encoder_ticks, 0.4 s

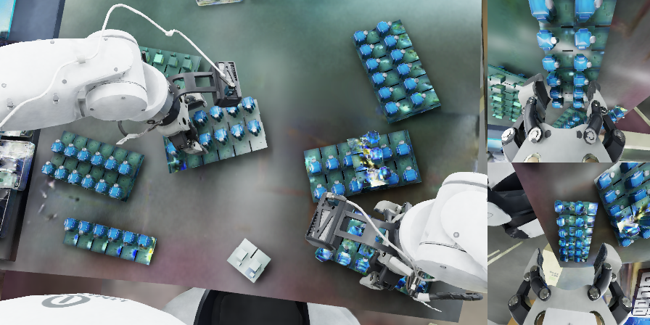R joints -148 -2 124 -133 -29 -23 54, 216 -264 100, 1 29 -96, 94 -33 -9, 103. L joints -2 -72 26 -80 7 -10 -49, 416 38 60, 3 -19 -98, -96 -27 2, 73. Camera 146 -200 843, 25 18 -95, 5 -98 -17
370,2024,3455,535,1718,1785,2665,103,2027,1229,2339,1133,2124,1931,1494,73

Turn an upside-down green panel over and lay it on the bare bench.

370,2024,3455,535,1718,1785,2665,103,1899,1156,2535,1130,1977,1946,1628,32
